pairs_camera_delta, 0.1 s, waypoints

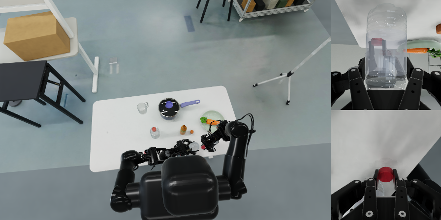R 291 280 1220, -23 52 82, 51 78 -35, 30. L 219 267 1180, 83 -10 54, -35 -86 38, 64. Camera 1272, -1 -40 -92

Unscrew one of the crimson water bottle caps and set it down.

R: position x=-2 y=+7 z=+12 rotation rx=+0.0 ry=-0.2 rz=-0.4 grip=-30 | L: position x=+0 y=+0 z=+0 rotation rx=-0.2 ry=-0.4 rz=+0.1 grip=-41
